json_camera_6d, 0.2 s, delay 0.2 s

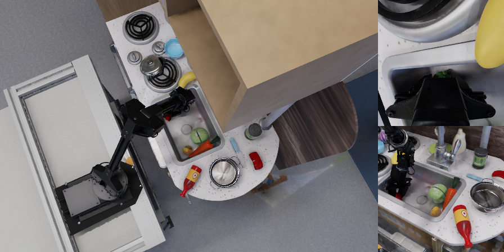R -73 -47 1077, -45 29 85, 87 -6 48, 26. Camera 1060, 0 -23 -97
{"arm": {"position": [-0.073, -0.047, 1.077], "rotation": [-0.188, -0.955, 0.230, 0.875, -0.056, 0.482], "gripper": 0.026}}

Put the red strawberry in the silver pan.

{"arm": {"position": [-0.066, -0.058, 1.035], "rotation": [-0.179, -0.955, 0.238, 0.876, -0.044, 0.481], "gripper": 0.000}}
